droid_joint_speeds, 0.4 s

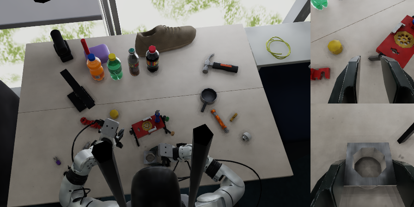R joints -29 -41 43 -13 27 22 40, 228 15 30, 7 86 -50, 100 -8 0, 53. L joints -35 56 -1 -28 -87 71 26, 323 131 141, 72 -38 -58, -46 -89 0, 24. Camera -27 12 1047, 44 -3 -90, -8 -100 -1

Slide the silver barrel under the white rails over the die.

[0.00, 0.00, 0.00, 0.03, 0.01, -0.03, 0.01, 0.86, 0.00, 0.00, 0.00, 0.00, 0.00, 0.00, 0.00, 0.70]
